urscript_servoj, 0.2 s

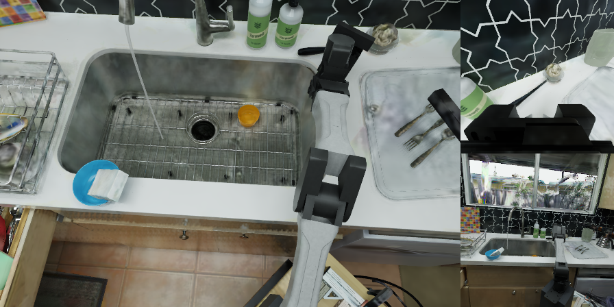R joints -56 155 135 -2 17 11, 616 367 307, 90 25 -36, 24 -97 -7, 23. Camera -5 151 996, 28 29 -91, 73 -69 0
servoj([-0.9757, 2.7121, 2.3565, -0.0276, 0.2976, 0.1949])
rq_move(176)

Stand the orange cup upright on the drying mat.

servoj([-0.8636, 2.6455, 2.2545, -0.0105, 0.2898, 0.1778])
rq_move(171)
